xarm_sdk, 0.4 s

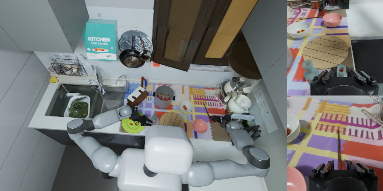R 543 -567 56, 63 15 -77, 24 -97 1, 29. L 387 -14 126, 0 -77 -64, -100 0 1, 24. Camera -89 42 1349, 52 3 -85, 9 -100 2
right.set_servo_cartesian([543.0, -566.9, 55.7, 179.4, -40.1, 14.2])
right.set_gripper_position(276)
left.set_servo_cartesian([387.0, -13.9, 125.9, 179.3, -50.2, -89.2])
left.set_gripper_position(232)

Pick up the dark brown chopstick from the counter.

right.set_servo_cartesian([543.0, -570.4, 50.8, 179.6, -39.8, 14.0])
right.set_gripper_position(280)
left.set_servo_cartesian([387.0, -13.9, 125.9, 179.3, -50.3, -89.2])
left.set_gripper_position(252)
